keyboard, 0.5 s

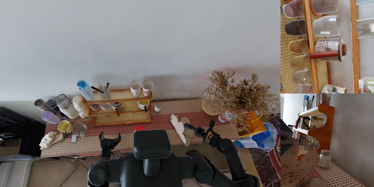R 358 1102 284, -83 12 54, 17 98 4, 9. L -191 1081 237, 8 29 95, 100 2 -9, 107. Camera 1490, 1 90 44, 100 -1 0

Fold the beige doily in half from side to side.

R> d37 f19 s18 k1 e1 j10 x9
